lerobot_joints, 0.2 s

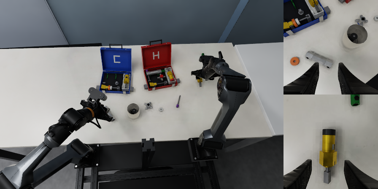R joints -13 113 -69 5 36 -10, 404 -374 49, 25 -4 -97, -14 -99 0, 52. L joints -37 43 -38 8 55 -11, 175 182 175, 44 -35 -83, -57 -82 4, 30. Camera -153 26 922, 47 -3 -88, -5 -100 0
{"right_j1.pos": -12.6, "right_j2.pos": 113.2, "right_j3.pos": -68.7, "right_j4.pos": 4.8, "right_j5.pos": 36.0, "right_j6.pos": -9.6, "right_grip.pos": 52, "left_j1.pos": -37.2, "left_j2.pos": 43.3, "left_j3.pos": -37.6, "left_j4.pos": 7.7, "left_j5.pos": 54.6, "left_j6.pos": -11.2, "left_grip.pos": 30}

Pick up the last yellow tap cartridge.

{"right_j1.pos": -12.3, "right_j2.pos": 117.5, "right_j3.pos": -68.8, "right_j4.pos": 5.1, "right_j5.pos": 31.8, "right_j6.pos": -9.7, "right_grip.pos": 53, "left_j1.pos": -37.2, "left_j2.pos": 43.3, "left_j3.pos": -37.6, "left_j4.pos": 7.7, "left_j5.pos": 54.6, "left_j6.pos": -11.2, "left_grip.pos": 30}
